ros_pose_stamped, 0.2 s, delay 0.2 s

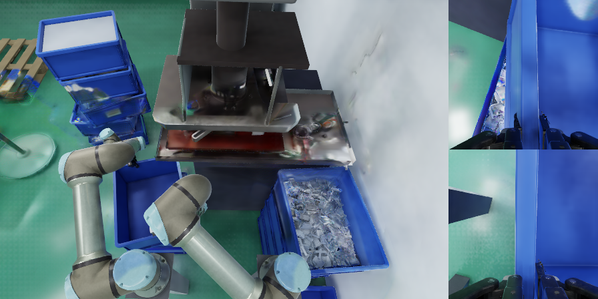R 245 241 -447, 2 -7 -100, 96 28 0, 14. L 664 533 -444, -12 -33 -94, -94 -27 21, 19. Camera -85 -12 935, 54 -2 -84, 1 -100 3
right_pose: {position: {x: 0.2452, y: 0.2405, z: -0.4468}, orientation: {x: 0.598, y: 0.801, z: -0.020, w: 0.029}}
right_gripper: {position: 0.0137}
left_pose: {position: {x: 0.6635, y: 0.5329, z: -0.4440}, orientation: {x: 0.796, y: -0.579, z: 0.050, w: 0.169}}
left_gripper: {position: 0.0195}

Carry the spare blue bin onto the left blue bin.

right_pose: {position: {x: 0.2383, y: 0.2665, z: -0.4519}, orientation: {x: 0.630, y: 0.776, z: -0.022, w: 0.028}}
right_gripper: {position: 0.0000}
left_pose: {position: {x: 0.6792, y: 0.5234, z: -0.4468}, orientation: {x: 0.771, y: -0.612, z: 0.044, w: 0.171}}
left_gripper: {position: 0.0003}
